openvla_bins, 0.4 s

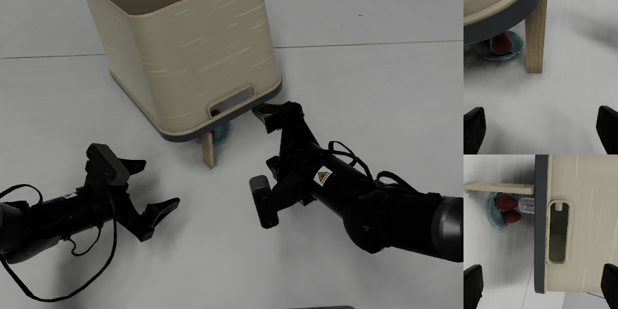R 54 -26 614, -48 -42 77, -24 -78 -58, 89. L -128 51 688, 67 -22 71, 65 64 -41, 89. Camera 689, 0 -52 -86

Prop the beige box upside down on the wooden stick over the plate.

128 128 128 128 128 128 230 128 127 128 128 128 128 230
